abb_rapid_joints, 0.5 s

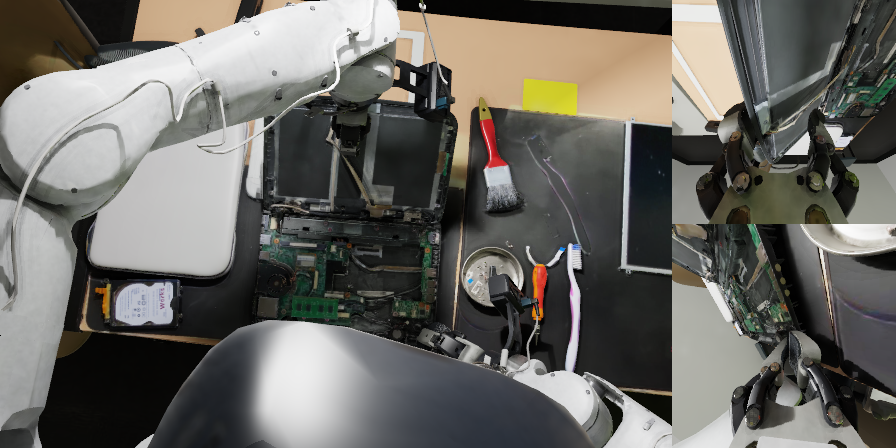R joints -48 -24 -1 -110 36 4 8, 253 -103 21, 25 72 -65, -20 -61 -76, 0. L joints -6 -82 23 -55 1 -31 -65, 500 73 135, -1 0 -100, -98 -20 0, 70. Camera 177 9 1024, 20 5 -98, 26 -97 0
T_ROB_R: MoveAbsJ [-48.1,-24.4,-1.1,-109.9,35.6,3.9,7.6], vmax, fine, tool0;
T_ROB_R: g_MoveTo 0.0;
T_ROB_L: MoveAbsJ [-6.3,-82.2,22.6,-55.4,1.1,-31.4,-64.9], vmax, fine, tool0;
T_ROB_L: g_MoveTo 69.6;

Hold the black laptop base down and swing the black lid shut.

T_ROB_R: MoveAbsJ [-48.2,-24.6,-1.3,-109.3,35.6,4.3,7.7], vmax, fine, tool0;
T_ROB_L: MoveAbsJ [-12.4,-75.3,20.9,-73.2,-2.3,-22.1,-68.9], vmax, fine, tool0;
T_ROB_L: g_MoveTo 70.1;
